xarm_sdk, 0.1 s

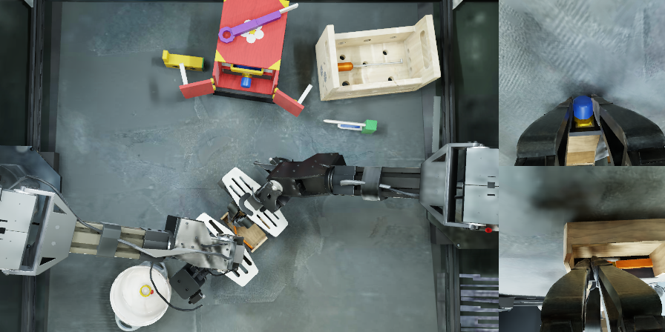R -46 20 22, -36 39 -85, -74 -68 0, 0. L -95 34 18, -4 3 -100, 72 69 -1, 17. Camera 3 4 952, 7 -2 -100, 0 -100 2
right.set_servo_cartesian([-46.0, 19.6, 21.8, 180.0, 32.0, -47.3])
right.set_gripper_position(0)
left.set_servo_cartesian([-95.2, 33.6, 18.1, -179.6, -2.8, 133.7])
left.set_gripper_position(241)

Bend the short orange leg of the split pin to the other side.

right.set_servo_cartesian([-46.6, 13.9, 23.2, 179.5, 31.9, -47.0])
left.set_servo_cartesian([-95.6, 33.6, 18.1, -179.6, -2.8, 133.6])
left.set_gripper_position(0)
